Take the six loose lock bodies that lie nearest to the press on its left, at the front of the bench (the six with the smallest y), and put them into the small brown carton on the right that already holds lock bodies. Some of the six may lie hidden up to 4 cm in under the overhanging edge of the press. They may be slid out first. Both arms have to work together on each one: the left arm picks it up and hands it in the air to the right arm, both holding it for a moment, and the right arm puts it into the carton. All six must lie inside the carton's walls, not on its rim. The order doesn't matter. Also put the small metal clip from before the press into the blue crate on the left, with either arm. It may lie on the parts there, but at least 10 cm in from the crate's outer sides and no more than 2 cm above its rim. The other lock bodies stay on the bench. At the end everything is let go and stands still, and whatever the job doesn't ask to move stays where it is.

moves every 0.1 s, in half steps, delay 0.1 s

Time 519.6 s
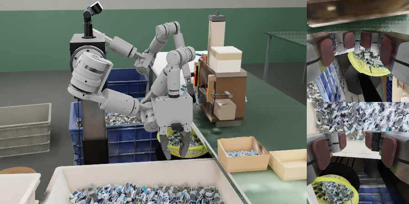C520 R529692587503600498401503484053e499648626 L563676724525596486494487401017e496623788

hold
hold
hold
hold
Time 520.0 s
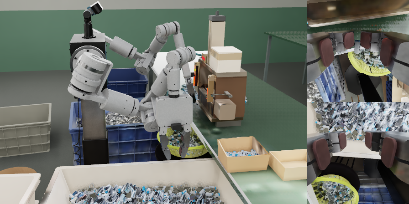C520 R529692587503600498401503484052e499648626 L563676724525596486494487401017e496623788

R500498488496502499500e501504496
R502496460488508498500e503512482
R506492420478518497500e505522464
R503482379466526497500e508532447
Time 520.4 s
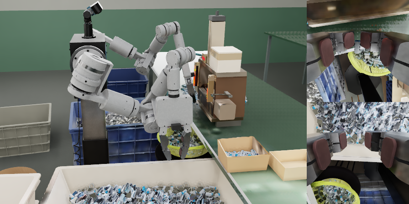C520 R529691581504600492401503488052e499650623 L563676724525596486494487401017e496623788

R500470346454532497500e506540430
R493452325444536494500e503548413
R483430310436538493500e497552398
R476406304428538492500e490552385
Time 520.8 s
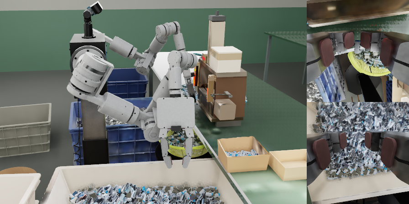C520 R528683548501590457401507512053e500659607 L563676724525596486494487401017e496623788

R467384311423536489500e480552374
R461360325415532488500e470548362
R461342351411528489500e459540355
R465330378408522491500e451528351
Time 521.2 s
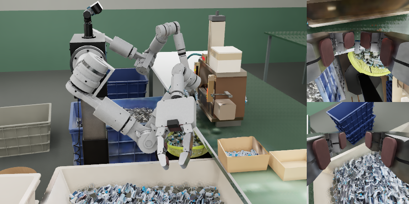C520 R522656509491550414408530527053e495669580 L563676724525596486494487401017e496623788

R475328411410512493500e441516352
R483336447412504495500e434504357
R495350477413498497500e429494362
R506372499419492502500e427484374
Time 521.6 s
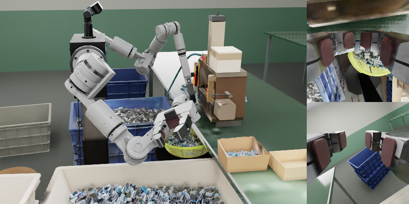C520 R517621493485487402413549507052e483672550 L563676724525596486494487401017e496623788

R514398516428488508500e429476389
R519424525438488509500e435470404
R522446527448486511500e445468421
R520464527458488512500e451470436
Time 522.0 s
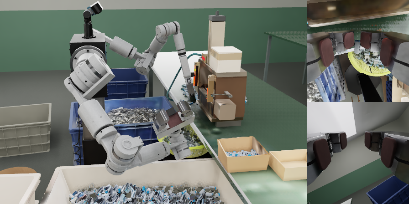C520 R521601496495441420412541475051e470667528 L563676724525596486494487401017e496623788

R515480520470490510500e464476454
R508492511483494506500e481486475
R503496505494498501500e493494491
hold
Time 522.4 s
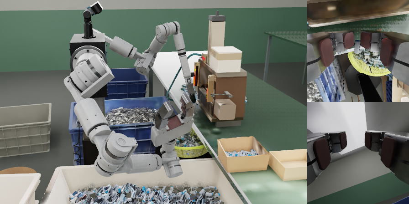C520 R523597500503427432412530463053e463663519 L563676724525596486494487401017e496623788

hold
hold
hold
hold
